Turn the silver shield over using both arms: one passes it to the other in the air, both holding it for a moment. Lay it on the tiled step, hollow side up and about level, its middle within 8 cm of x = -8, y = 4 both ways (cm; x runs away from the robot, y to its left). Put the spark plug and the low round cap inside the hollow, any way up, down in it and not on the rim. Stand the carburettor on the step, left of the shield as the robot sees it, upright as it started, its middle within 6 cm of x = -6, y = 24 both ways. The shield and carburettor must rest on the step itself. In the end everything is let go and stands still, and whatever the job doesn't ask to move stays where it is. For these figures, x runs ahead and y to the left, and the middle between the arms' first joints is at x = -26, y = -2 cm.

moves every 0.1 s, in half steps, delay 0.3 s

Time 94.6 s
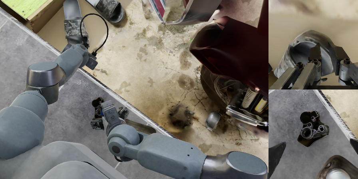C579 R472801286476589539592508539101e573708228 L436868375492590543441530425013e432724295

L500500500500500500495
L500500500500500500495
L501500502500500500495
hold
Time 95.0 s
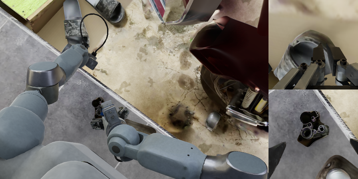C579 R472801286476589539592508539101e573708228 L436868375492590542441530425005e432724295

hold
hold
hold
L501500502500500500508
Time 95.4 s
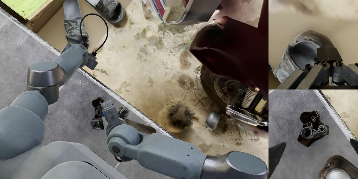C579 R472801286476589539592508539101e573708228 L436868375492590542441530425000e433724295

hold
hold
hold
hold
L504500499
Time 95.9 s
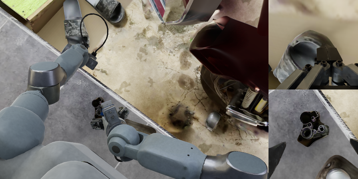C579 R472801286476589539592508539101e573708228 L436868375492590542442530425000e433724295

L506500498
L510500497
L509500493
L509502493
L511504491
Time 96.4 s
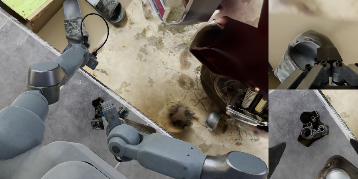C579 R472801286476589539592508539101e573708228 L437868376492590543442530425000e433724295

L508504491
L507502492
L505502493
L501504494
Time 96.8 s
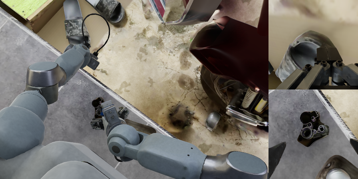C579 R472801286476589539592508539101e573708228 L438867375492590543441530425000e432724295

L498502497
hold
hold
L494500499
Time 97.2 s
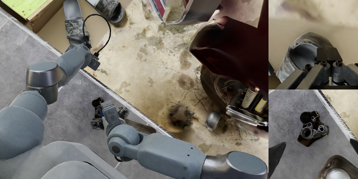C579 R472801286476589539592508539101e573708228 L439868374492590542441530425000e432724295

L494500499
hold
hold
hold
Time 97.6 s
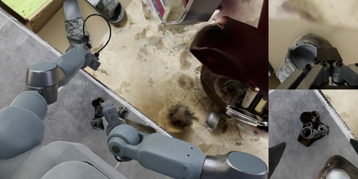C579 R472801286476589539592508539101e573708228 L439868374492590542441530425000e431724295

L500488500
L500474500
L501476502499500498540
L510486500500502497540
L506494501500502497536
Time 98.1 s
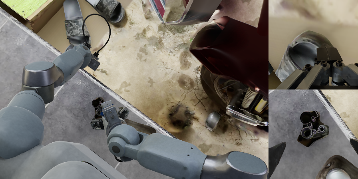C579 R472801286476589539592508539101e573708228 L437865375491590542442530424000e427723295

L496500501500500500517
L494504502500500500507
L498508501
L504512502
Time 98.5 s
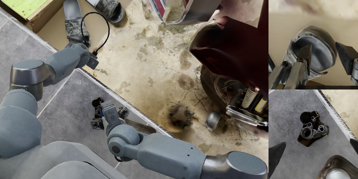C579 R472801286476589539592508539101e573708228 L437864375492590542441530425044e422721296

L505514503
L502510503
L501508504
L502508503
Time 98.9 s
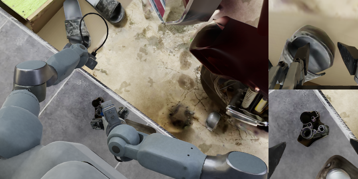C579 R472801286476589539592508539101e573708228 L436866374492590542441530425046e425722295

L505508503
L502504503
L501500504
L502500503
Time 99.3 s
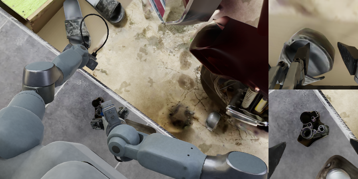C579 R472801286476589539592508539101e573708228 L436868374492590542441530425046e430723295

L504500502500500500495
L504500502500500500495
L506500501500500500494
L504500499500500500494
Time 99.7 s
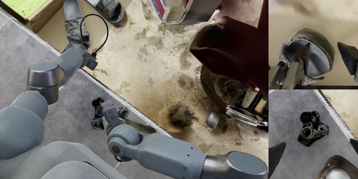C579 R472801286476589539592508539101e573708228 L436868375492590542442530425045e433724295

L503500500500500500494
L502500499500500500494
L500500500500500500494
L502502499500500500494
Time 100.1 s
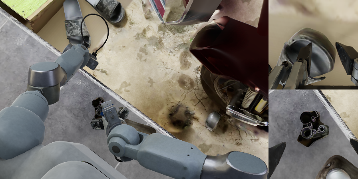C579 R472801286476589539592508539101e573708228 L436868375492590542442530425037e433724295

L499502498500500500494
L499500498500500500494
L499500498500500500494
L499500498500500500494
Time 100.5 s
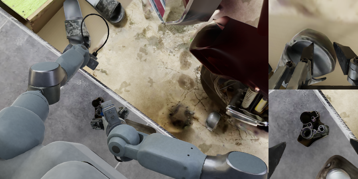C579 R472801286476589539592508539101e573708228 L437868375492590542442530425031e433724295

L497500500500500500494
L497502500500500500494
L497502500500500500494
L497500500500500500494
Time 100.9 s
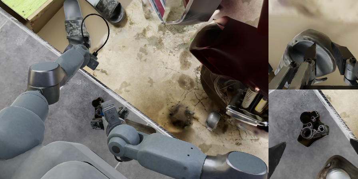C579 R472801286476589539592508539101e573708228 L437868375492590543442530425024e433724295

L500498500500500500495
hold
hold
hold
